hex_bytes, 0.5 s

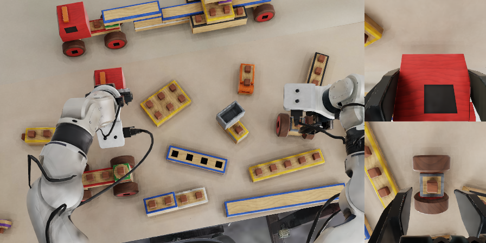R 248 856 289, -26 97 1, 8 1 100, 46. L -152 869 345, -5 88 46, -100 0 -10, 64. Camera 929, 0 95 32, 100 0 0

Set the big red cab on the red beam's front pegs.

80080080080080080069F9B39394047F186D7D9B80
